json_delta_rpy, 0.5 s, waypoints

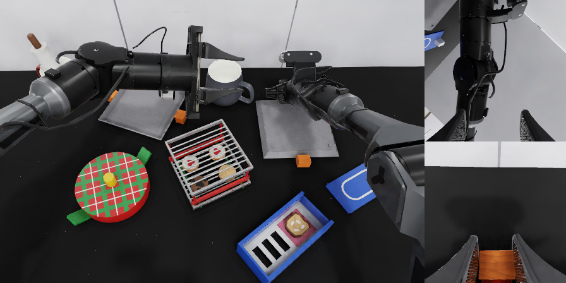R 571 -221 34, 74 3 -68, 4 -100 0, 26. L 414 -71 235, 20 -95 -23, 68 -4 74, 44. Camera 16 -37 628, 56 0 -83, 1 -100 0

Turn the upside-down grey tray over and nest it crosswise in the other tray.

{"right": {"position": {"x": 22.5, "y": -28.0, "z": 39.6}, "rotation": {"roll": 8.1, "pitch": 2.2, "yaw": -11.9}, "grip": 0.00}, "left": {"position": {"x": 0.1, "y": 0.0, "z": -0.2}, "rotation": {"roll": 0.0, "pitch": -0.1, "yaw": 0.0}}}
